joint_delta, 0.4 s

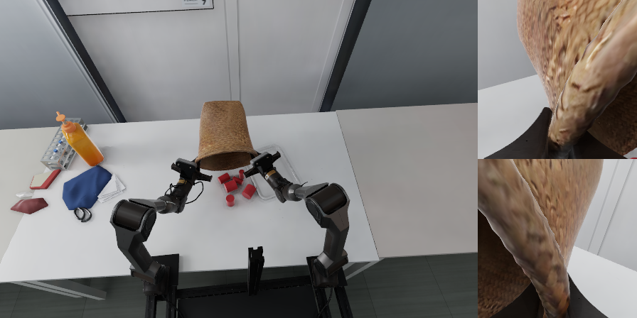R joints 32 104 -42 1 -51 -9, 430 -73 172, 88 45 -14, 47 -87 15, 12. L joints -22 99 -32 -1 -53 3, 415 151 166, 93 -32 -17, -34 -93 -13, 12. Camera -192 -12 1057, 56 0 -83, -4 -100 -3

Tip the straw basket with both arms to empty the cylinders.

R533422294469939547488 L554310396490935513488
